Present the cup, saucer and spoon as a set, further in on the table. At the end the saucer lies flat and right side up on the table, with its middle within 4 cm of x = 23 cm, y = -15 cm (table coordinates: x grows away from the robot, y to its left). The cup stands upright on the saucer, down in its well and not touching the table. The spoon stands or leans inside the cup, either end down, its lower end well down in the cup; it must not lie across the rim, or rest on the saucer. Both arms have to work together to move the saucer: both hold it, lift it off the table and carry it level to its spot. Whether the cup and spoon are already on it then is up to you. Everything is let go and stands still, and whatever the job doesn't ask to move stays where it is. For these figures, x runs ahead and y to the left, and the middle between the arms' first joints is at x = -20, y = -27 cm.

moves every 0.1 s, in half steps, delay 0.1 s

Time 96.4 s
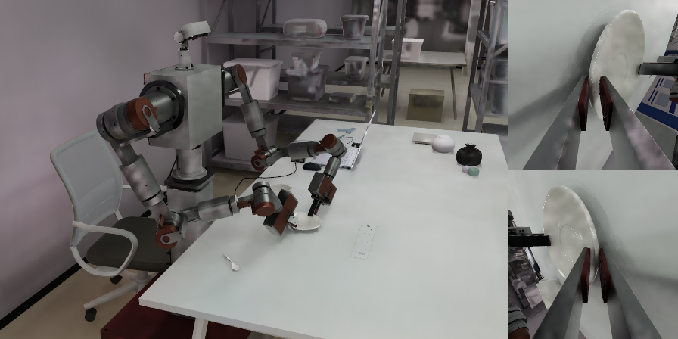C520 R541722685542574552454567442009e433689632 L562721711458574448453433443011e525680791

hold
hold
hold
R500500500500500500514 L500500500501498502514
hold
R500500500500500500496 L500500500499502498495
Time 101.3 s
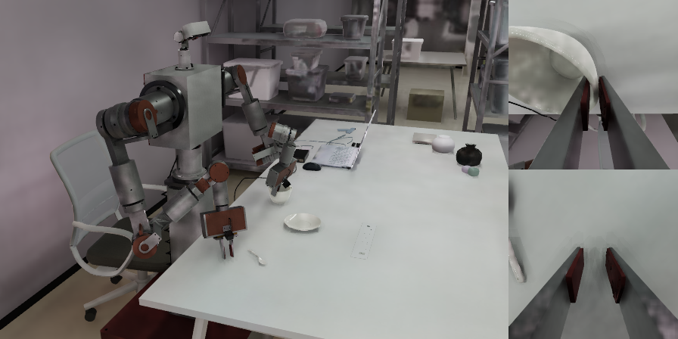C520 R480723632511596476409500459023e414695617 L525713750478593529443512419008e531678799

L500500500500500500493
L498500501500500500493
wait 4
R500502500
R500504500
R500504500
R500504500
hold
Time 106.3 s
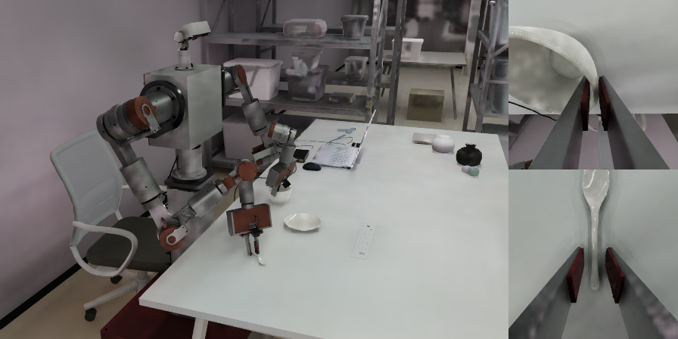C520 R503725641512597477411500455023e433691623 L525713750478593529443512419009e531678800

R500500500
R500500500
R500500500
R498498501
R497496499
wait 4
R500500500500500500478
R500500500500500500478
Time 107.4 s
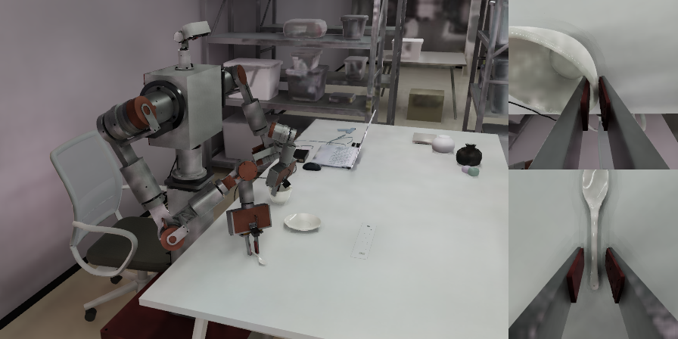C520 R503725641512597477411500455006e434691622 L525713750478593529443512419009e531678799

R500500500500500500494
R500500500500500500495
R502500499500500500495
R500480500 L503472490
R500460500 L508444480
R511448502506506500495 L516444456
R523444504511512500495 L522456437e546458439
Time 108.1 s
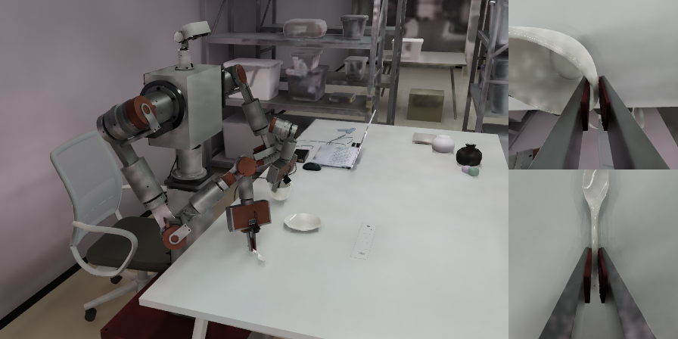C520 R503718641511597478410500457006e438689624 L527705746478593530442512419008e534675791

R536444506522522503495 L530476408e550448428
R548446508532532505495 L540492387
R552446509534536505495 L539498379
R553444510534534505495e565464508 L539498379
R554444508534534505495e563464498 L539498379
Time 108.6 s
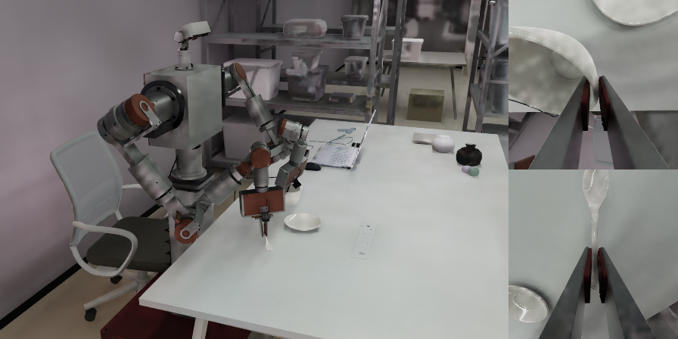C520 R514704643505600502401505484006e452682629 L536703718478593530443512419008e541662770

R556444507533534503495 L539498379
R552446509533534503495 L535502393
R552448509532532505495 L530506408
R539460507525524504495e536476487 L522520432e483464436
R527470505517516500495e523488475 L516530450e480478452
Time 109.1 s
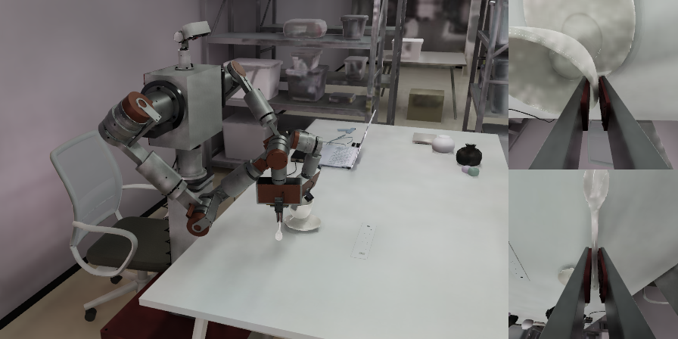C520 R527691645505596528401501515006e464674631 L544705693478593529442512419008e542649750

R515486499508506499495 L506520475
R504496501 L499504492
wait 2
L500508500
L500518500
L500518500
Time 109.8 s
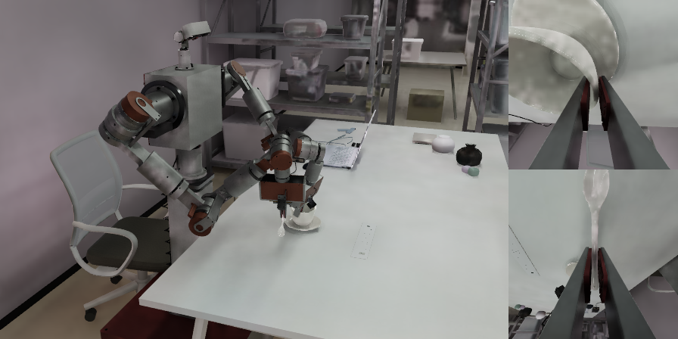C520 R529689645506595531401501517006e466673628 L545710690478593529443512419008e540647745

L501512502
L500506500500500500515
L499502498500500500515
L500502500500500500507
hold
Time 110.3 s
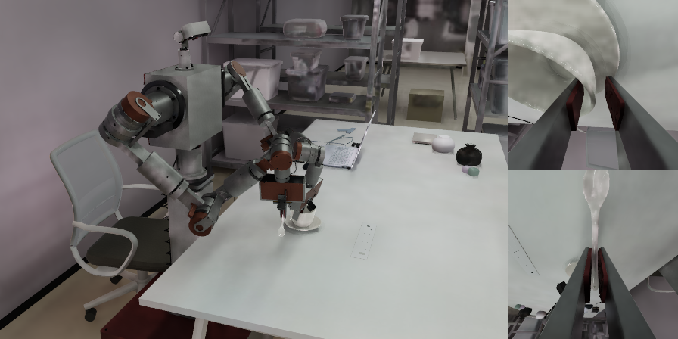C520 R529689645506595531401501517006e466673628 L545711690478593529443512419022e540647745

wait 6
L506472493
L513446484
L518444498500500500506
Re502504471 L521450516500500500506
R508500521e505500479 L531468561500500500505
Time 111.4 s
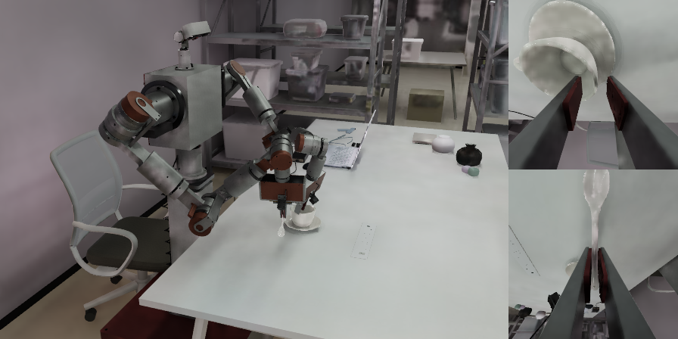C520 R529689645506595532402500518006e466672629 L548701690478593529442512419028e543645747

R517500541502500499495 L538482597
R530498581506500500495 L544490620
R537498608508500499495 L544490625
R542496621508500499495e519478534 L544490627500498500505
R543496623508500499495e522476524 L544488627500498500505
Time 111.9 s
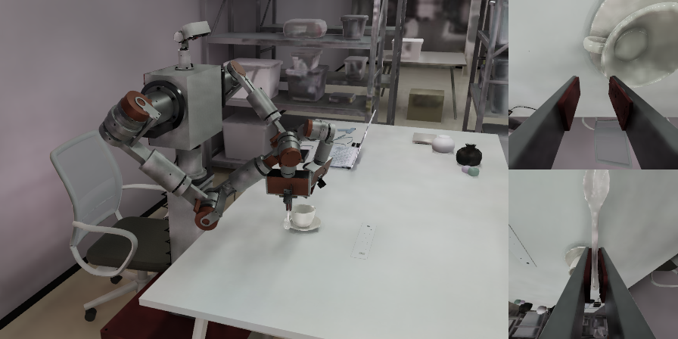C520 R537689667507593536402500518006e469669635 L559696719478593529443512419034e551651769

R542496621508498499495 L545488628
R541496623510500498495 L544488627
R543496623510500498495 L542490621
R542498621508500499495e547462478 L540490615
R540498609508500499495 L532492586502500499505
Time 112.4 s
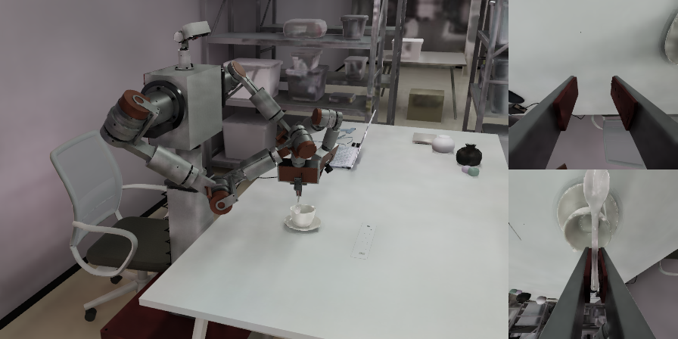C520 R549688699508590544402500517006e475661642 L570693750478593529443512419035e556652794

R538500597506500500495 L521494558502500499505e516476560
R525518557506502500495 L508498527e516476537
R515536522508500499495 L503498509
R502552493511502500495
R495560474509502501495
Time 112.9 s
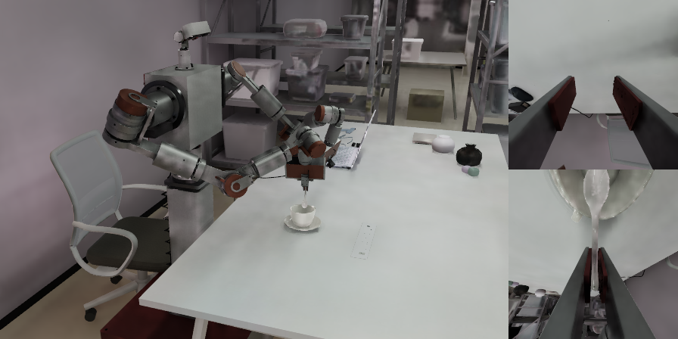C520 R555694712510586550401502517006e481656637 L572693758478593530442512419040e558649805

R493556470507502502495e482536457
R494544477505502502495e487526460 Le510482511
R496534482 Le511480513
R497528491
R498514494
